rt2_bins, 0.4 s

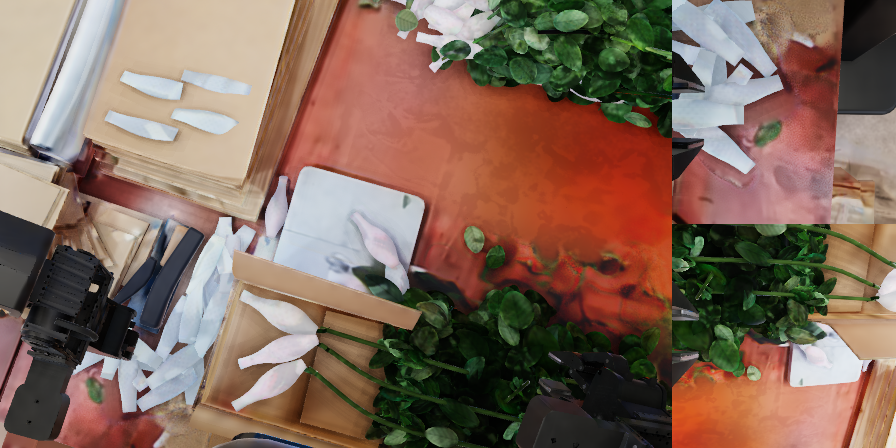R 259 -203 213, 33 37 -87, 94 -4 34, 24. L 158 293 63, -16 0 -99, -1 100 1, 35. Camera 191 16 1002, 19 5 -98, 27 -96 0

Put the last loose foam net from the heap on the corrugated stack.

0 128 128 128 128 128 128 199 126 128 117 127 129 128 216
